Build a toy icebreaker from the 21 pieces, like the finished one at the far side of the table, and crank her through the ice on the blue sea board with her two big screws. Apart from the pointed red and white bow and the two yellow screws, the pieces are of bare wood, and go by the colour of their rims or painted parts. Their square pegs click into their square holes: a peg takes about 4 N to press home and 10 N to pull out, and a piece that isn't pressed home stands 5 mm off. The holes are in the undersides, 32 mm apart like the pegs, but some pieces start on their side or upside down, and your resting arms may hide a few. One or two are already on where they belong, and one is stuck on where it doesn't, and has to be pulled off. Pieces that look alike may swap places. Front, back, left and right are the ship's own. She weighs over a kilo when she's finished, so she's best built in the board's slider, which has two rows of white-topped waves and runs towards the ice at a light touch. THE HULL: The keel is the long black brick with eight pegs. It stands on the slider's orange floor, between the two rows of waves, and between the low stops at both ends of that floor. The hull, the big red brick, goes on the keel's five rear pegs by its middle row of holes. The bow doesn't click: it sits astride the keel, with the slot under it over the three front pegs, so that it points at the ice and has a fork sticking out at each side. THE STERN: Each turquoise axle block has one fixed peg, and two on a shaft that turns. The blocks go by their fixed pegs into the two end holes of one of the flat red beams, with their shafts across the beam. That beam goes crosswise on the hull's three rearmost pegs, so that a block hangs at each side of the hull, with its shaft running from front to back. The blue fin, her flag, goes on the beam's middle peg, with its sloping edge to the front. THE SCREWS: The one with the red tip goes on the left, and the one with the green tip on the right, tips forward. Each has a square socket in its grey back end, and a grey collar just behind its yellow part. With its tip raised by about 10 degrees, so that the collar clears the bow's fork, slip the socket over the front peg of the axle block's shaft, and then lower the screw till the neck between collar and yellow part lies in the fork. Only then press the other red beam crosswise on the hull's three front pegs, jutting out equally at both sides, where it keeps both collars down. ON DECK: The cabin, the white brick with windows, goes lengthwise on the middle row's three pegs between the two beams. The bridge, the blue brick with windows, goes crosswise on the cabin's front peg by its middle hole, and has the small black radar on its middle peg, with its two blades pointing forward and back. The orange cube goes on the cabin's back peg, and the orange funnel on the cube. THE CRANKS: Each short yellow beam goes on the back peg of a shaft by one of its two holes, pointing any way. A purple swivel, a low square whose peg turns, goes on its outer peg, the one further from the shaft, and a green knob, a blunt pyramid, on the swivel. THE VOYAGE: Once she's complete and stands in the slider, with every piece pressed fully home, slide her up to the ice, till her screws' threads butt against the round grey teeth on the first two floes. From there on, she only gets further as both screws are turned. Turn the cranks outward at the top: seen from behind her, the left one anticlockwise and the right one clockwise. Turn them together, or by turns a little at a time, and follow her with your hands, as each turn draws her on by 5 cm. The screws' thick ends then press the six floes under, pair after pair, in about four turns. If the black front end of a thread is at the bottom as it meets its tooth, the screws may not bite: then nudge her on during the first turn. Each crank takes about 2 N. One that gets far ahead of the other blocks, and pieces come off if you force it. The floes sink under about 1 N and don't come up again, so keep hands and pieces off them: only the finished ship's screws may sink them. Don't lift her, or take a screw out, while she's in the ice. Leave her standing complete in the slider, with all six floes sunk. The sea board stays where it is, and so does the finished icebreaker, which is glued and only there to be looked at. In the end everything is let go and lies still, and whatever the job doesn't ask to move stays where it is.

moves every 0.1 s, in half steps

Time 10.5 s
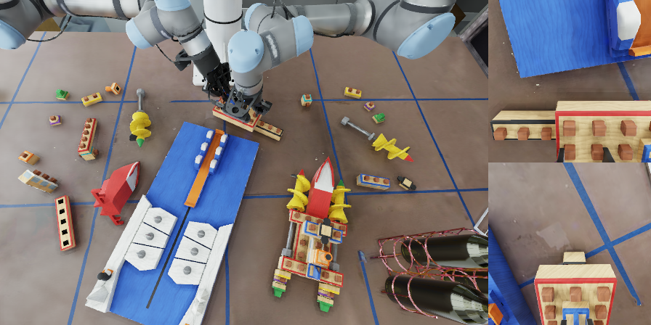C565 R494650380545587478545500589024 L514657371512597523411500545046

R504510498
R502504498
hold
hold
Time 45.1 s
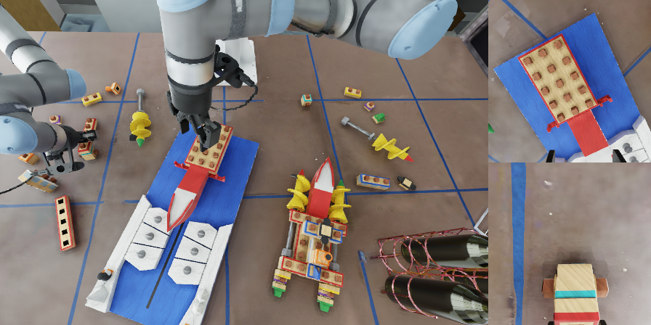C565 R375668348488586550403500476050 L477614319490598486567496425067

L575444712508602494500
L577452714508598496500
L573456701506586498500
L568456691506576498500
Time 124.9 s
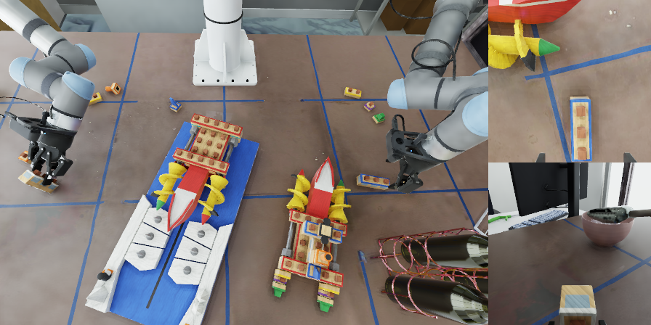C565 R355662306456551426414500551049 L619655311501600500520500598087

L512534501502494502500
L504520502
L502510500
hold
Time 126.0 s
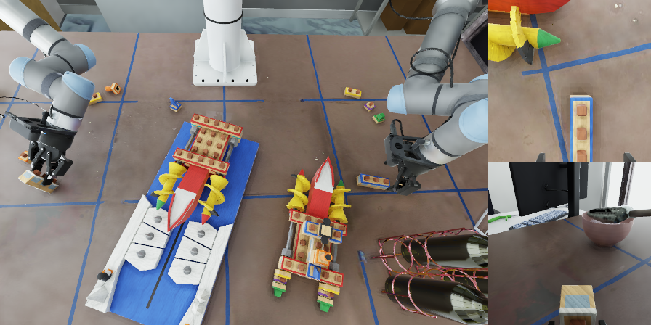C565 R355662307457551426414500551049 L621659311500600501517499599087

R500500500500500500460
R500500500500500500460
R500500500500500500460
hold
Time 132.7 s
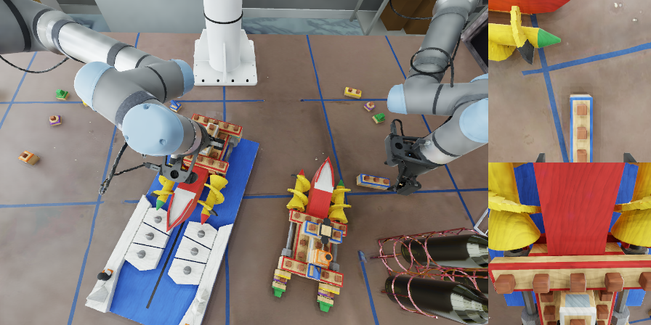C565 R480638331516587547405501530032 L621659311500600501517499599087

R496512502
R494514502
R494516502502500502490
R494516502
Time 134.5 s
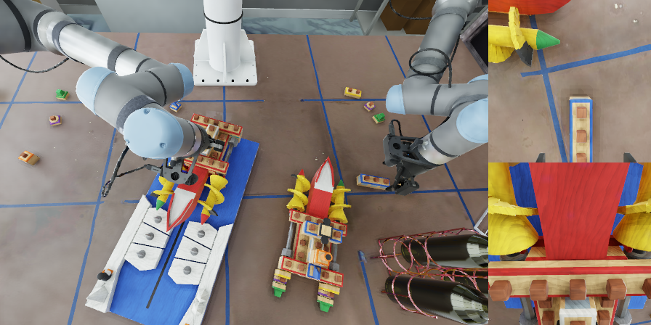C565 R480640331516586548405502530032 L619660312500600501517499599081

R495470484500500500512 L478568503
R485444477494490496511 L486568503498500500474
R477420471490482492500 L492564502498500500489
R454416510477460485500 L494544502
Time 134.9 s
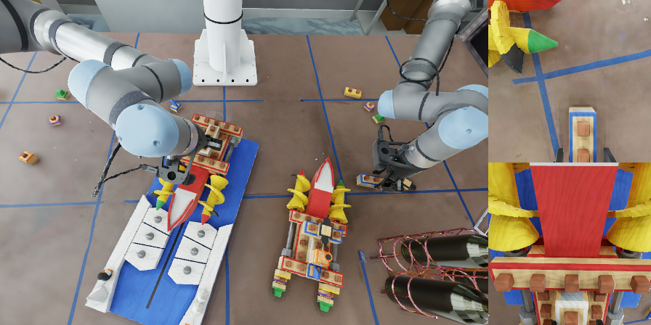C565 R479635330516587547404503526044 L617668312500600500517500599049

R432424551465440478500 L496528500
R407448602457422476500 L498516500
R392468639453410474500 L498508498
R386488667453404478500 L500504498
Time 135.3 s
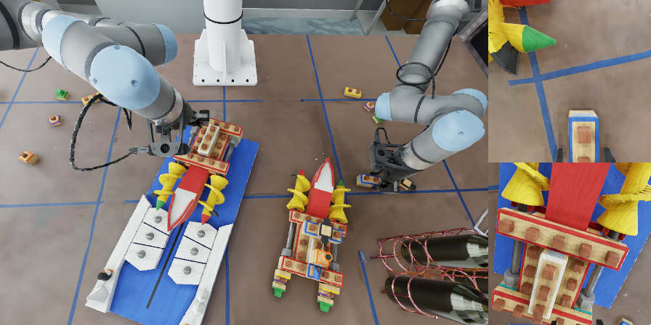C565 R469629340512592537401514496044 L617671312500600500517500599049

R384500679453402480500
R384514685455402484500
R386524687455402486500
R390540683458402490500
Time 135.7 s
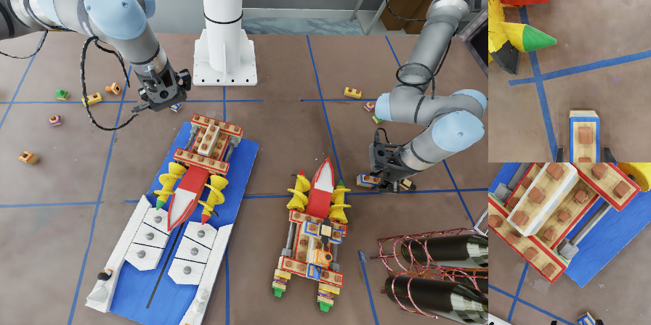C565 R454632362506597522413516454044 L617671312500600500517500599049

R394552679458402494500
R407568660462408496500
R418582642466414500500
R441590603474430501500
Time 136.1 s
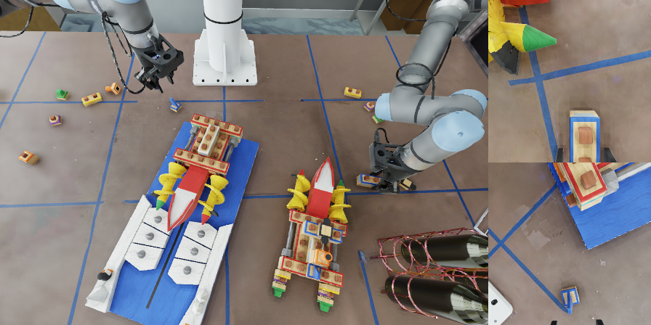C565 R442641382501600508437507423044 L617671312500600500517500599049

R459596572480446501500
R476586543486464501500
R489576524492478500500
R493554512496488500500
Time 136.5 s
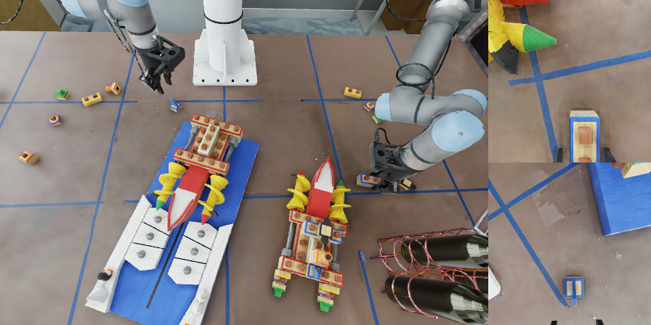C565 R438651389500600501452501412044 L617671312500600500517500599049

R498534504498494500500
R500518500
R500508498
hold
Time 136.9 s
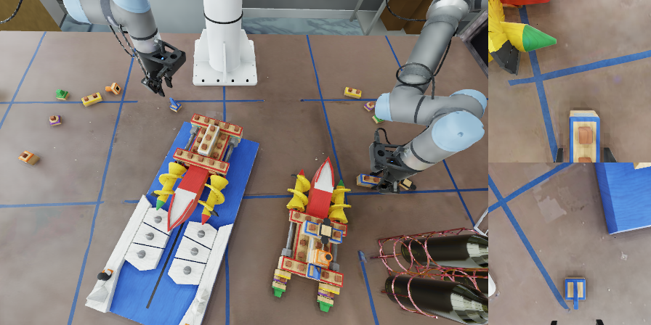C565 R438654390500600501453501411044 L617671312500600500517500599049

hold
hold
hold
L500500500500500500460
L500500500500500500460
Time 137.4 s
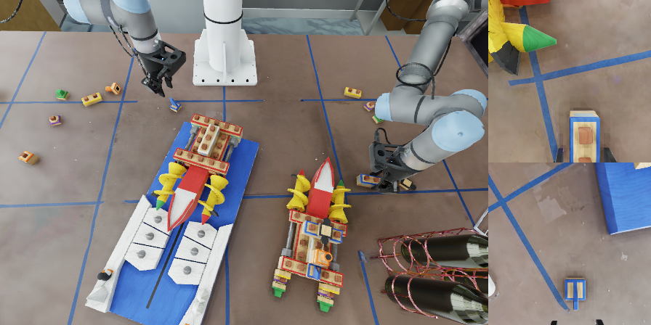C565 R438655390500600501454501411044 L617671312500600500517500599049

L500500500500500500460
hold
L500500500500500500462
L500500500500500500468
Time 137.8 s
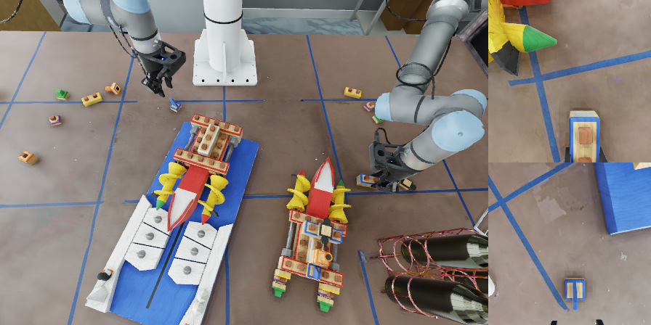C565 R438654389500600501454501411044 L617671312500600500517500599032

L500482500500500500468
L500462500500500500468
L492424502
L486392501
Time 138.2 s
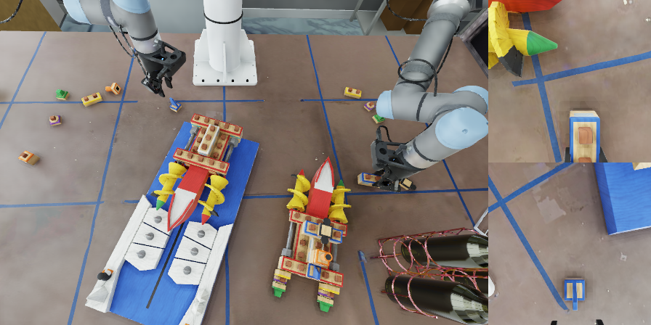C565 R438654389500600501454500411044 L617668312500600500517500599032

L450366504500502500490
L414348508
L371350512500504500490
L337356513
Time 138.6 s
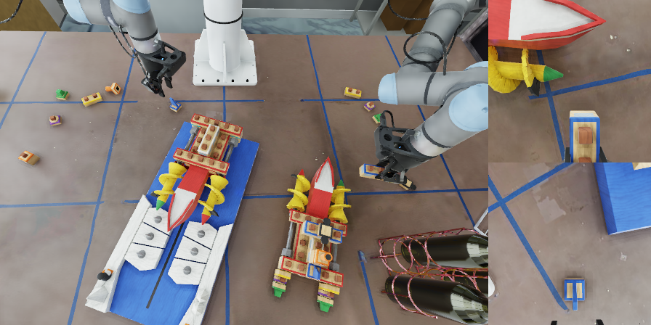C565 R438654389500600501454500411044 L610652313500600500518500598032

L313372516500506500490
L295386519500506500490
L285400520500506500490
L277412522500506500490
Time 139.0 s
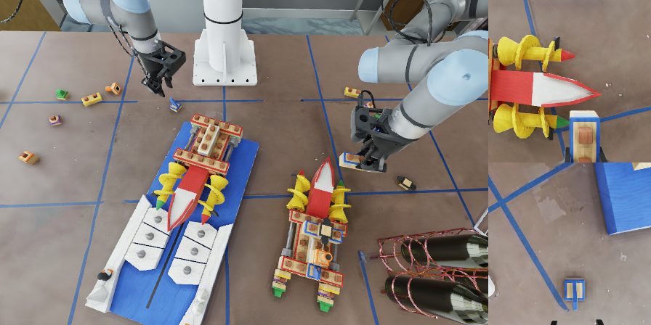C565 R438654389500600501454500411044 L584636314500600500520500598032

L271422522
L269430522500506500490
L265438521
L265444523500506500490
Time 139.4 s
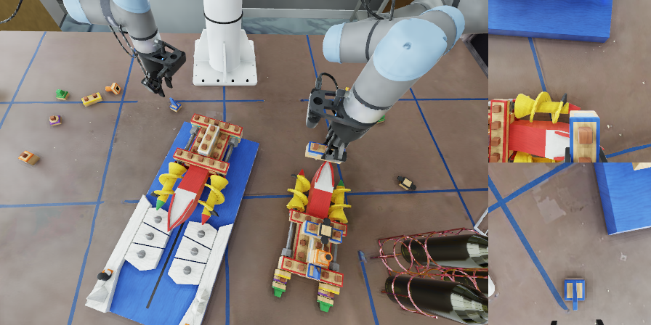C565 R438654389500600501454500411044 L560628316500600500522500598032

L263450523
L263456523500506500490
L261462523
L261468523500506500490
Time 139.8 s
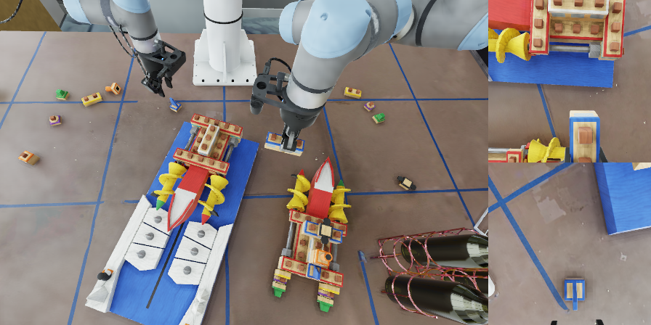C565 R438654389500600501454500411044 L528622319500600500525500597032

L259474523
L259480523500506500490
L271492522
L281500520500506500490
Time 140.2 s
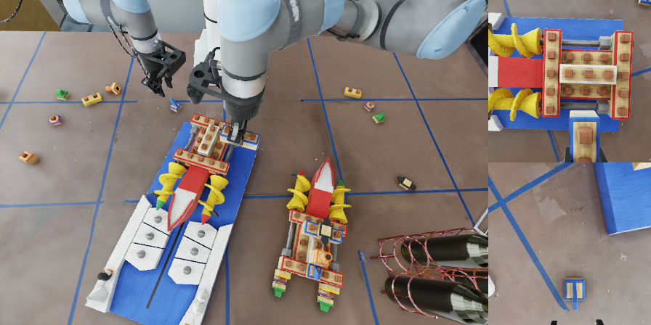C565 R438654389500600501454500411044 L503619321500600500527500596032

L321524518
L355544514
L403554510
L442560507
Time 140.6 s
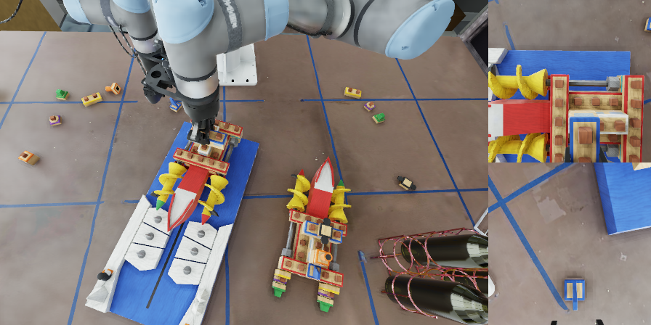C565 R438654389500600501454500411044 L481623323500600500529500596032

L468546505
L482532503
L490518502
L494510502
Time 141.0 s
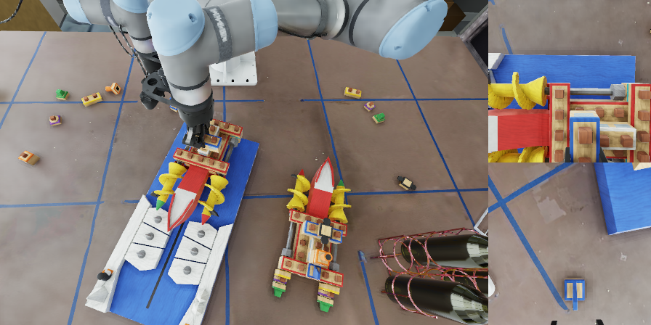C565 R438654389500600501454501411044 L479628324500600500529500596032

L496504500
L496502500
hold
hold
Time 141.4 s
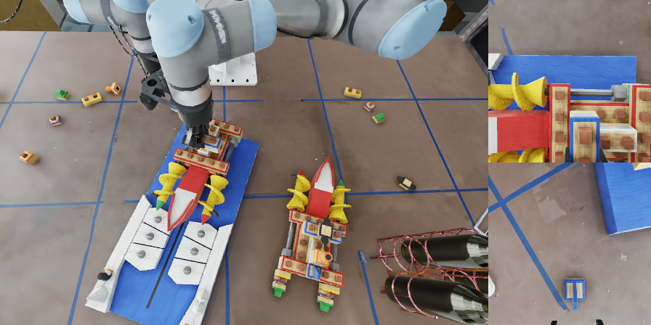C565 R438654389500600501454501411044 L478628324500600500529500596032

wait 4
L504500500500502500490
L506500500
L506504500
L506508500
L508514500
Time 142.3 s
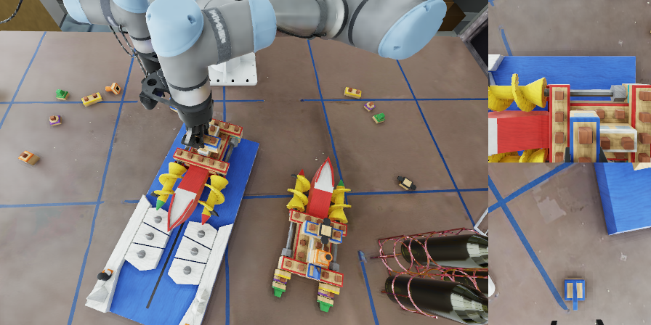C565 R438654389500600501454501411044 L478628324500600500529500596032

L506514500
L504514500
L504514500
L504514500
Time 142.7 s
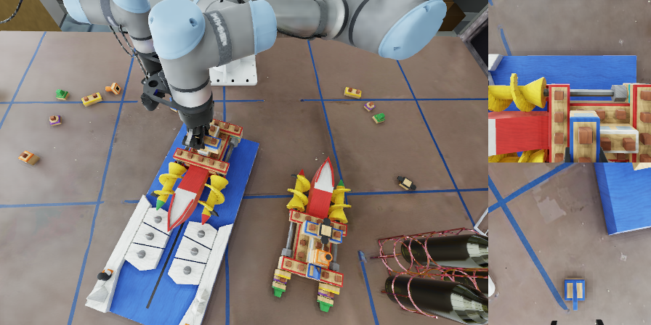C565 R438654389500600501454501411044 L478630324500600500530500596032

L504514500
L502516500
L502518500
L502520500
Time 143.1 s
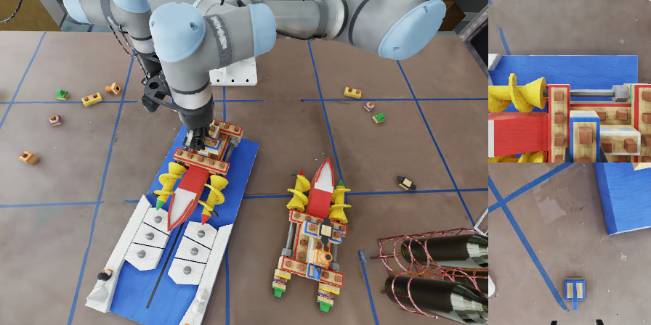C565 R438654389500600501454501411044 L478631324500600500530500595032

L504520502
L504520502502500498490
L506520502
L506516502
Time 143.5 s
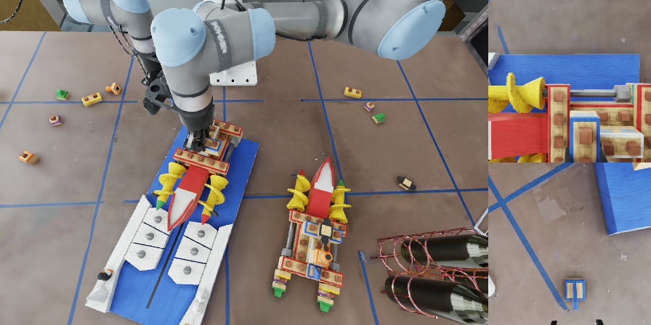C565 R438654389500600501454501411044 L478633324500600500530500596032

L506514504
L504512504
L504510504
L502506502
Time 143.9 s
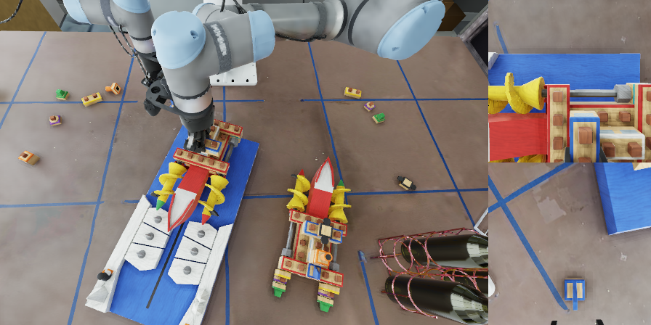C565 R438654389500600501454501411044 L478633324500600500530500595032

L500500500
hold
L500502500
L502502502
L502502500
hold
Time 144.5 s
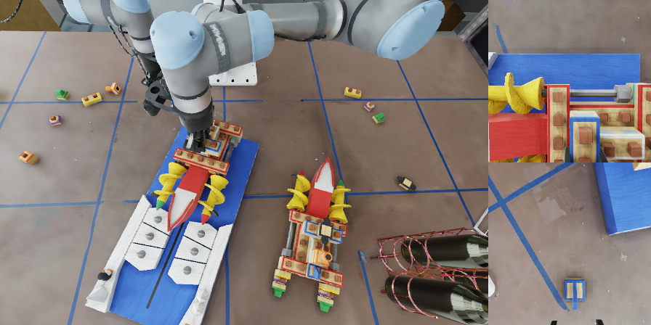C565 R438654389500600501454501411044 L478633324500600500530499595032

R508512496500500500480 L500500500500500500517
R516524493500502500480 L500500500500500500517
R520546491500502500480 L500480500500500500517
R523564489 L500460500500500500517
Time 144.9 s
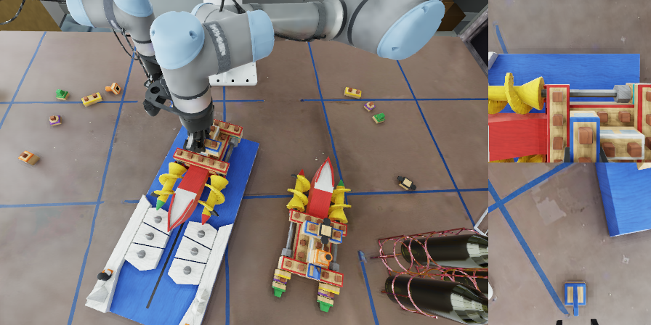C565 R439657389500600501453501412029 L478633324501600501530499595041

R516570491500502500491 L520442499500482500515
R512572493 L540428496500462502500
R508562496 L599434490498434500500
R504552498 L651446489500410500500
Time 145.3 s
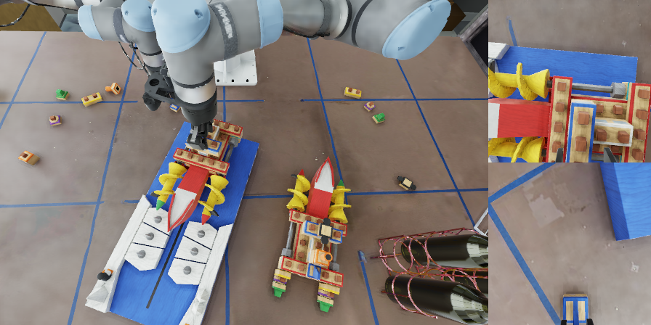C565 R441665388500600501453501412024 L483626323500600500517500599049

R502536500 L697462487500396500500
R502522500 L725474486500390500500
R502512500 L741486487500388500500
R502506500 L747494487500390500500
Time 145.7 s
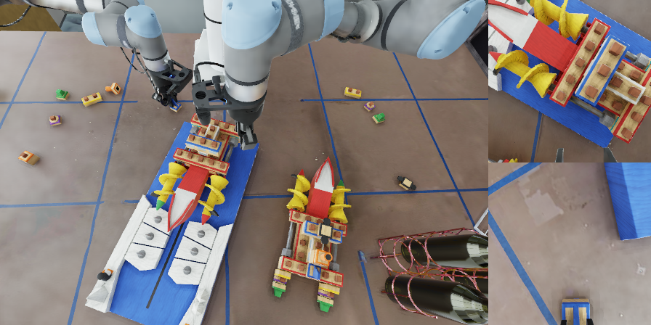C565 R441669388500600501453501412024 L508622322500600500473500596049

L751500487500392500500
L753504487500392500500
L753510487500394500500
L753512485500396500500
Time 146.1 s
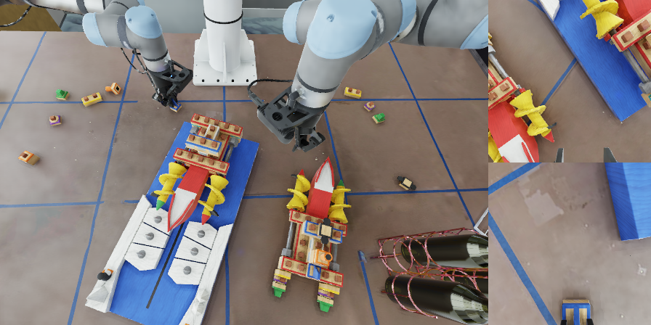C565 R441669388500600501453501412024 L538623320500600500433500575049

L751518487500396500500
L751520487500396500500
L751524487500396500500
L751528487500398500500
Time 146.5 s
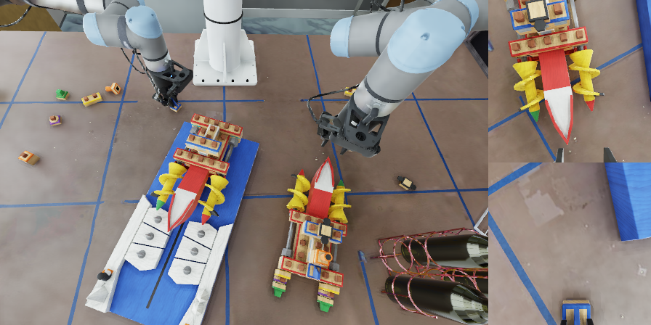C565 R441669388500600501453501412024 L568626318500600500408500540049

L751532487500398500500
L749536487500398500500
L749542489500396500500
L749550489500394500500
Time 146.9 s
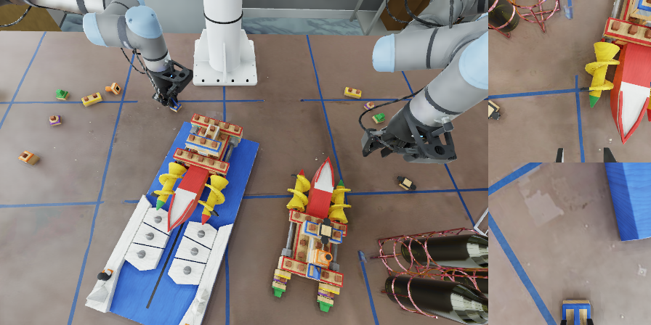C565 R441669388500600501453501412024 L598630316500600500400500498049

L747560489500392500500
L745568489500390500500
L729580490500392500500
L713590492500394500500
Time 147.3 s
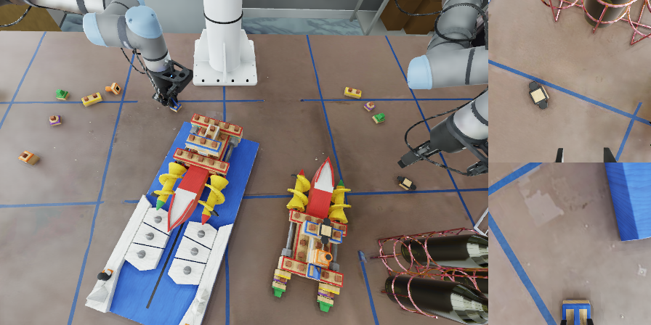C565 R441669388500600501453501412024 L626638315500600500411500455049

L666602495500408500500
L628610498500420500500
L582602500500444500500
L550590500500464500500
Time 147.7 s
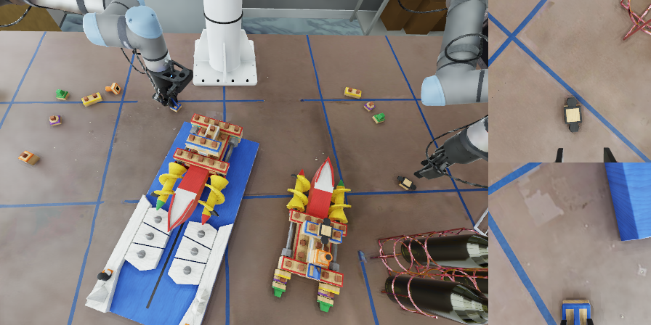C565 R441669388500600501453500412024 L643650314500600500431500427049

L528566503500480500500
L514542503500490500500
L508524502
L504512502
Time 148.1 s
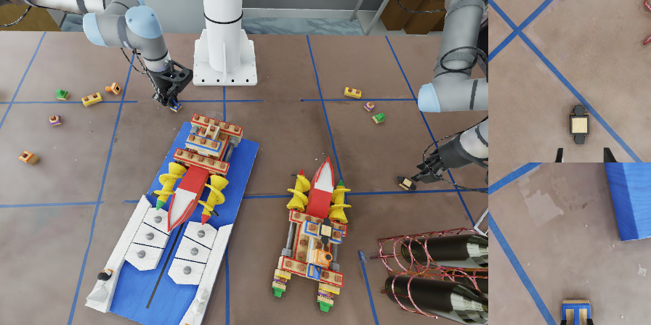C565 R441669388500600501453500412024 L645656314500600500436500423049

L502506502
hold
hold
hold
hold
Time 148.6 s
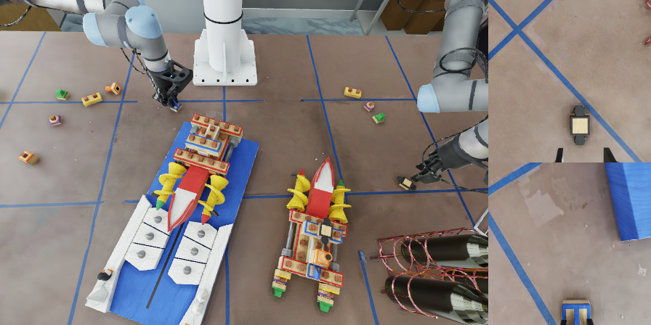C565 R441669388500600501453501412024 L645657314500600500436500423049

R500500500500500500476
R500500500500500500476
R500500500500500500476
hold
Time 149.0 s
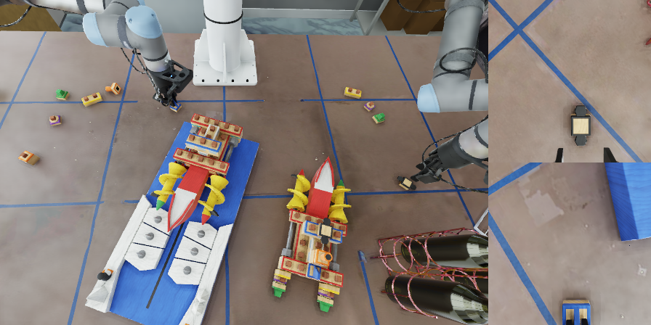C565 R441669388500600501453501412010 L645657315500600500436500423049

R500500500500500500487
R500500500500500500494
R500480500500500500494
R500460500500500500494
R502420496500506500494
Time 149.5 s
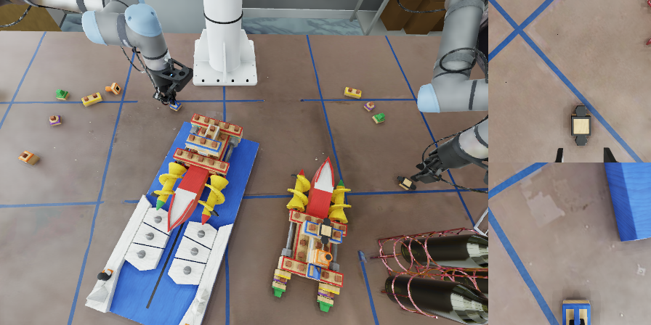C565 R441667388500600501453501412006 L645657315500600500436500423049

R506386492500514500494
R525350473500534500494
R546324456500552500494
R577316429500574500494
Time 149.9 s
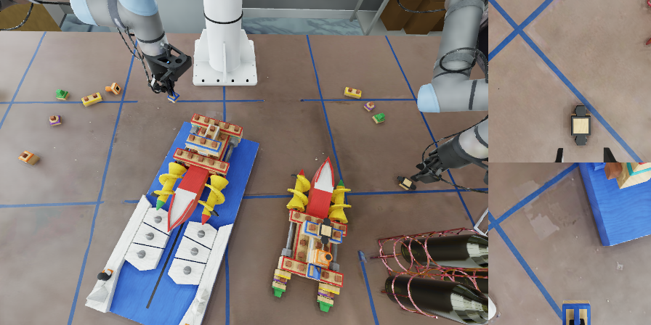C565 R444651386500600501443501418006 L645657315500600500436500423049

R600318408500592500494
R623336387500606500494
R640352372500616500494
R652378361500624500494
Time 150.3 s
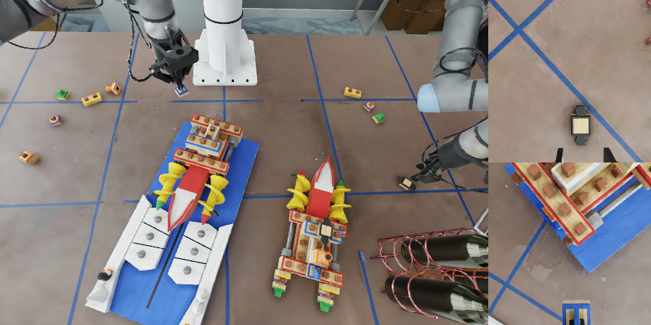C565 R456633375500600501418501443006 L645657315500600500436500423049

R661400353500628500494
R654432359500626500494
R646458366500622500494
R617498393500604500494
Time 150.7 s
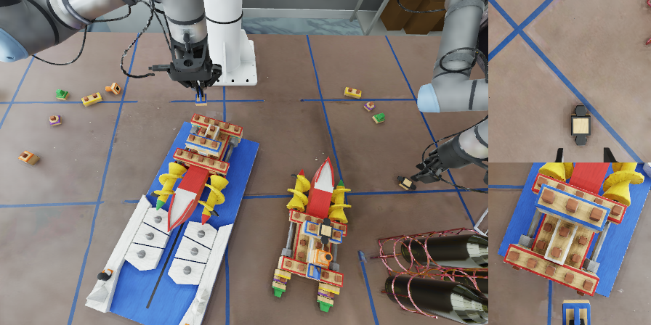C565 R477622357501600501400501498006 L645657315500600500436500423049

R590530418500588500494
R558548447500560500494
R533558467500538500494
R517546483500520500494
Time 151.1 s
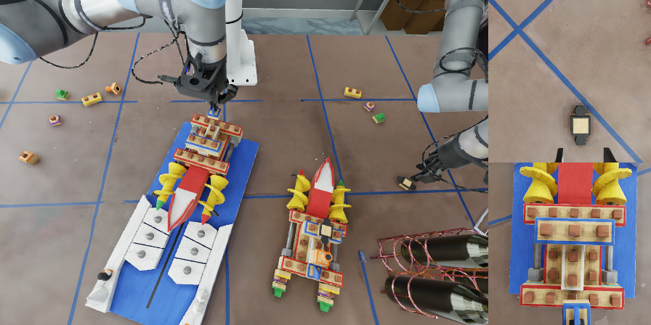C565 R486626349501600500404501527006 L645657315500600500436500423049

R508532490500510500494
R504520496
R502514498
R500510500
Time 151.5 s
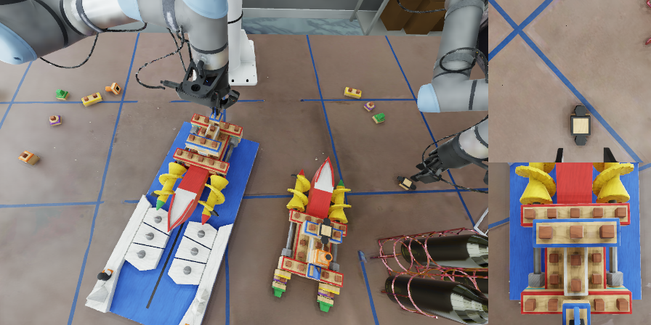C565 R486629349501600500404501530006 L645657315500600500436500423049

R500506500
R498506500
hold
hold
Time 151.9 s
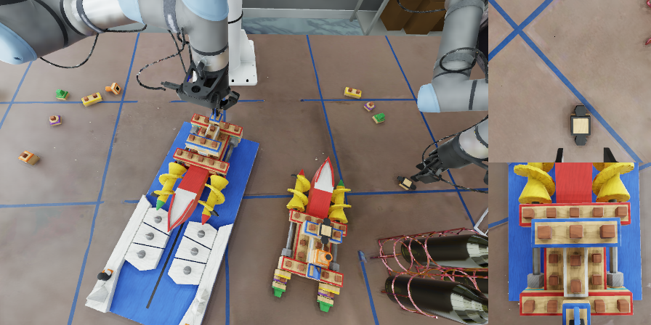C565 R486630349501600500405501530006 L645657315500600500436500423049

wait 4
R500500500
R498504502
R498506502
R498508502
R500508502
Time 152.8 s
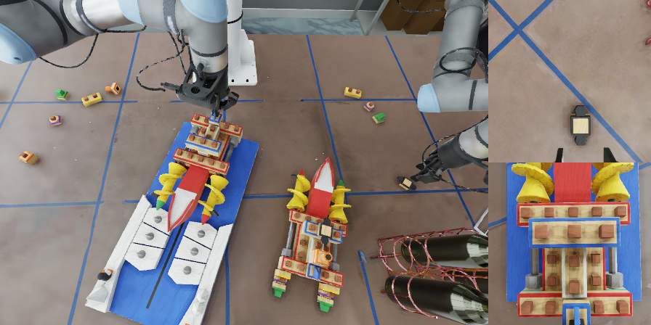C565 R486630349501600500405501530006 L645657315500600500436500423049

R500508500
R500510500
R500512500
R500512500
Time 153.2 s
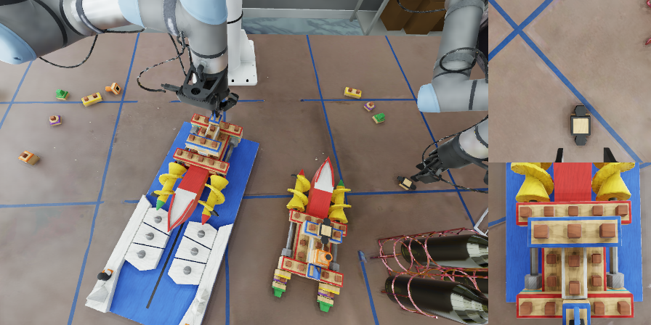C565 R486631349501600500405501530006 L645657315500600500436500423049

R500510500
R500510500
R500510500
R500508500
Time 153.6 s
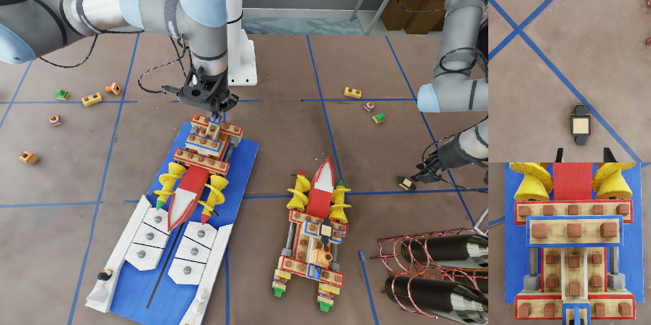C565 R486633349501600500405501530006 L645657315500600500436500423049

R500508500
R500506500
R500506500
hold
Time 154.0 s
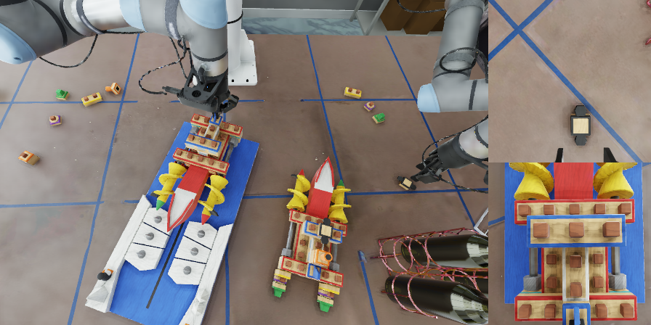C565 R486633349501600500405501530006 L645657315500600500436500423049

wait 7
R500502500
R500506500
R498508500
R498512500
